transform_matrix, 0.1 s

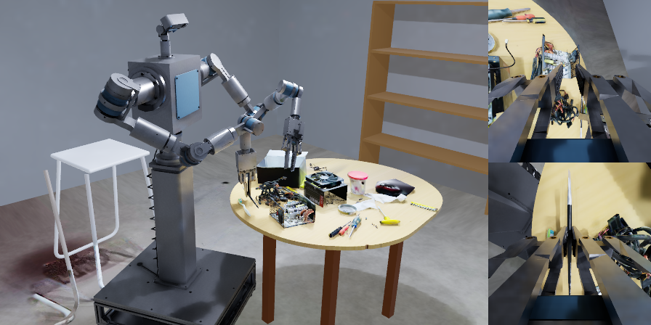R 303 130 37, -2 19 -98, 80 59 10, 6. L 496 112 195, 8 -65 -75, -69 -58 43, 23. Camera 940 -1680 883, -32 88 -34, 94 34 0
right matrix: -0.599 0.800 -0.021 0.303 0.784 0.592 0.190 0.130 0.165 0.097 -0.982 0.037; gripper: 0.006
left matrix: 0.719 -0.690 0.085 0.496 -0.483 -0.584 -0.652 0.112 0.500 0.428 -0.753 0.195; gripper: 0.023

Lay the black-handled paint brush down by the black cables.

right matrix: -0.600 0.800 -0.022 0.302 0.783 0.593 0.187 0.130 0.163 0.095 -0.982 0.024; gripper: 0.000
left gripper: 0.025
